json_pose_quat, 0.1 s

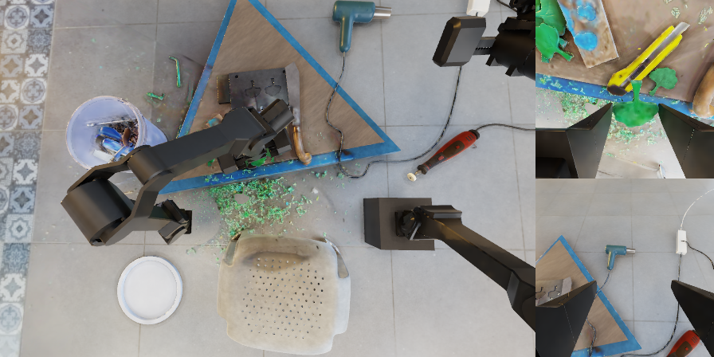R 346 -299 406, 75 3 -66, 3 -100 -1, 86. L 184 97 136, -1 1 -100, 36 -93 -1, 49. Camera 56 31 797, 10 5 -99, 1 -100 -5
{"right": {"position": [0.346, -0.299, 0.406], "rotation": [0.012, -0.911, -0.010, -0.412], "gripper": 0.086}, "left": {"position": [0.184, 0.097, 0.136], "rotation": [0.005, -0.983, -0.181, 0.003], "gripper": 0.049}}

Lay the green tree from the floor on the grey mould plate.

{"right": {"rotation": [0.011, -0.911, -0.010, -0.412]}, "left": {"position": [0.254, 0.105, 0.124], "rotation": [0.001, -0.945, -0.327, 0.005], "gripper": 0.008}}
